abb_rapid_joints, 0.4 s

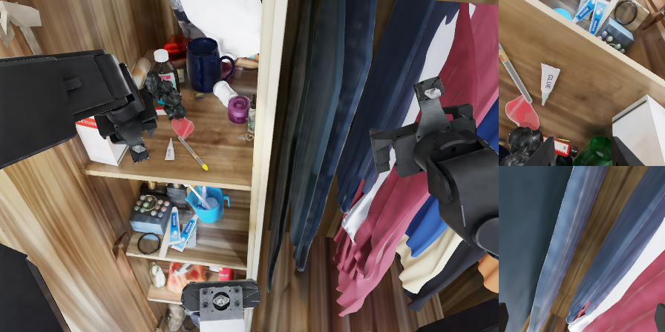R joints -121 74 72 -137 -74 -44 81, 340 -299 609, 94 0 -34, 11 -95 30, 99. L joints -21 -173 18 97 15 -31 38, 448 161 495, 30 -6 -95, -34 93 -16, 38. Camera -70 -10 983, 66 -6 -75, -6 -100 3
T_ROB_R: MoveAbsJ [-120.6,73.9,72.4,-137.1,-73.9,-43.8,81.0], vmax, fine, tool0;
T_ROB_R: g_MoveTo 98.9;
T_ROB_L: MoveAbsJ [-21.5,-173.1,18.3,96.7,15.0,-31.3,38.2], vmax, fine, tool0;
T_ROB_L: g_MoveTo 37.7;

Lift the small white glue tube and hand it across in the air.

T_ROB_L: MoveAbsJ [-25.1,-173.8,21.1,93.7,10.2,-31.3,40.6], vmax, fine, tool0;
T_ROB_L: g_MoveTo 37.9;
